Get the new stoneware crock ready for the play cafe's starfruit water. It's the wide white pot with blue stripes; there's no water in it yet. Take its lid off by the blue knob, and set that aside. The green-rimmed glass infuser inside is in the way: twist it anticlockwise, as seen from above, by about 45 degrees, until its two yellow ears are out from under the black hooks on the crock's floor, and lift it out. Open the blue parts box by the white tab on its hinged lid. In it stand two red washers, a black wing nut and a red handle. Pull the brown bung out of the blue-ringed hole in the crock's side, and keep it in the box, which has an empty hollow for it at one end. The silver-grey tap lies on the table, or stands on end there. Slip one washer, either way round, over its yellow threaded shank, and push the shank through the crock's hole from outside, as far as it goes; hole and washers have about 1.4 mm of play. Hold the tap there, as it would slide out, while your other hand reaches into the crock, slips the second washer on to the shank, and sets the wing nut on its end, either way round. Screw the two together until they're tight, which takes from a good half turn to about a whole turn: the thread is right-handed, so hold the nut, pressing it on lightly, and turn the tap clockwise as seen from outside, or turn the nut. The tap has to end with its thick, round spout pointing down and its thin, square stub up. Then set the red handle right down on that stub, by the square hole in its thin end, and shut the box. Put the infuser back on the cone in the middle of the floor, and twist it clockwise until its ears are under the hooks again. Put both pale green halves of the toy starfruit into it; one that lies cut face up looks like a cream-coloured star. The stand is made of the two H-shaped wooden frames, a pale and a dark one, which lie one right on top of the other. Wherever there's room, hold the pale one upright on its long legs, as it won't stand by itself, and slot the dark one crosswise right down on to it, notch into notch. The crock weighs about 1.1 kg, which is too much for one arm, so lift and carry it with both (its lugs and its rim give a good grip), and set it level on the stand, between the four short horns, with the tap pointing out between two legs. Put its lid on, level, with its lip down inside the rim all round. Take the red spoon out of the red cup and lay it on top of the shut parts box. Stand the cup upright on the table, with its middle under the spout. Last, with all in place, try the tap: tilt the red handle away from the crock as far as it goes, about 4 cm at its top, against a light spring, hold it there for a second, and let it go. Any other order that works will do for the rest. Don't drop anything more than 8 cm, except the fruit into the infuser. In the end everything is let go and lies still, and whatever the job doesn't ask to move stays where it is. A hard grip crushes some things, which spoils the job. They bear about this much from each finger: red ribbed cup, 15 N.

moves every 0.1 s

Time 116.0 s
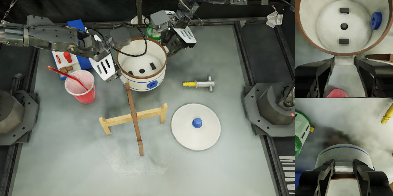C564 R510664375456587479537496407034 L475668358543588522458498591034

R501441502 L501444502
R501439502 L501444502
R501441501 L501444500
R500442500 L500446499
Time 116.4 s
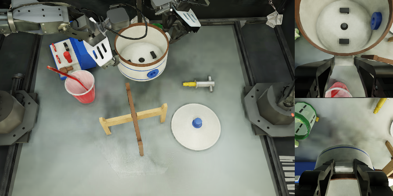C564 R510647376457588479537496407034 L475652358543588522457498590034

R498450493501498502490 L499455489500497498490
R496458488501496502490 L499463480500495498490
R494471481501493502490 L499476468501492499490
R492479477501491502490 L498484463501490499490
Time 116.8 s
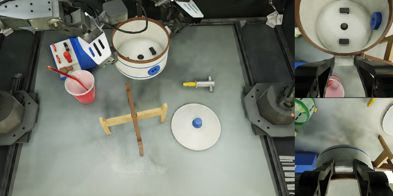C564 R509638370459588475544495410034 L475642350541588525451499587034

R494485481501493503490 L499489469501492498490
R492487481501493503490 L498492469501493498490
R491488479501492503490 L498494467502491499490
R492489479501493503490 L499495468501492499490
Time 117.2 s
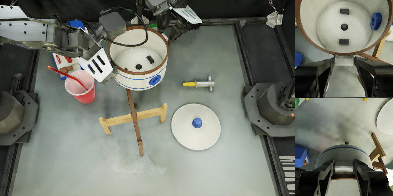C564 R507637362461587471553495415034 L475641338539587529442499582034

R491491479501492502490 L500497465501491499490
R491492478501491502490 L500498464501490500490
R491492480501491502490 L500498467501491500490
R490494478501491502490 L500500466500490500490
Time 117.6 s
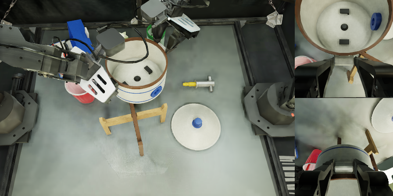C564 R505637353464587467561496421034 L476641327536587533434498575034

R489495477501490502490 L500500464501489500490
R490495479501491502490 L499500467501490500490
R488496477500491502490 L499501465500490499490
R488497477500491502490 L500502466500490500490
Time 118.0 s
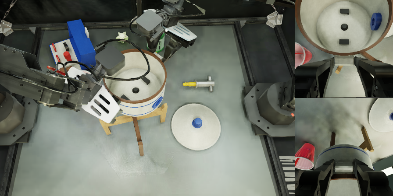C564 R502638345468587464570496429034 L477642315532587537426498567034

R489496479500491502490 L500502467500491500490
R490496481500493502490 L499501472501492500490
R492495485500494501490 L500501477501493499490
R492495487500495502490 L499501481501495500490
